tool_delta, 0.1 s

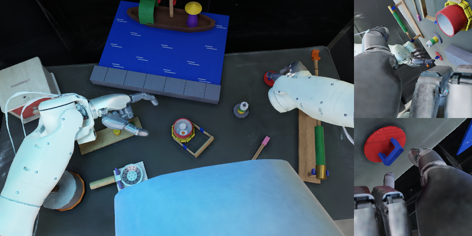R 345 746 452, -24 86 45, -95 -11 -30, 35, tips -44 -74 199, -40 -116 198, -20 -77 98, -1 -80 91, 17 -86 81. L -86 657 246, 76 56 -34, 19 30 93, 93, tips -63 48 198, -64 156 197, -20 75 101, 1 78 94, 18 84 83. Camera 791, 0 93 36, 100 0 0

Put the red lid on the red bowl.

R500500500500500500503t500500500i500501500m500500500 L500500500500500500502t500501500i500499500
